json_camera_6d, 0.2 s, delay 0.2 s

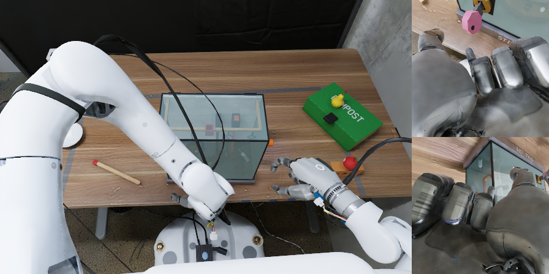R 195 119 729, -39 33 86, -5 92 -38, 36, tips -63 -142 230, -62 -188 231, -28 -145 132, -7 -147 129, 13 -153 122. L -79 183 813, -64 -36 68, 60 32 74, 45, tips -70 141 219, -71 197 220, -33 152 123, -12 153 120, 8 160 113. Camera 868, 0 -51 -86
{"right": {"position": [0.195, 0.119, 0.729], "rotation": [0.918, 0.188, 0.349, -0.047, 0.925, -0.378], "gripper": 0.036, "thumb": [-0.063, -0.142, 0.230], "index": [-0.062, -0.188, 0.231], "middle": [-0.028, -0.145, 0.132], "ring": [-0.007, -0.147, 0.129], "little": [0.013, -0.153, 0.122]}, "left": {"position": [-0.079, 0.183, 0.813], "rotation": [0.481, -0.876, -0.012, 0.597, 0.318, 0.736], "gripper": 0.045, "thumb": [-0.070, 0.141, 0.219], "index": [-0.071, 0.197, 0.220], "middle": [-0.033, 0.152, 0.123], "ring": [-0.012, 0.153, 0.120], "little": [0.008, 0.160, 0.113]}}

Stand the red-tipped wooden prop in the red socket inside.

{"right": {"position": [0.223, 0.053, 0.724], "rotation": [0.916, 0.209, 0.341, -0.053, 0.908, -0.415], "gripper": 0.035, "thumb": [-0.063, -0.142, 0.230], "index": [-0.062, -0.188, 0.231], "middle": [-0.028, -0.145, 0.132], "ring": [-0.007, -0.147, 0.129], "little": [0.013, -0.153, 0.122]}, "left": {"position": [-0.121, 0.175, 0.812], "rotation": [0.303, -0.949, -0.089, 0.718, 0.166, 0.676], "gripper": 0.048, "thumb": [-0.070, 0.141, 0.219], "index": [-0.071, 0.196, 0.220], "middle": [-0.033, 0.152, 0.123], "ring": [-0.012, 0.153, 0.120], "little": [0.008, 0.160, 0.113]}}
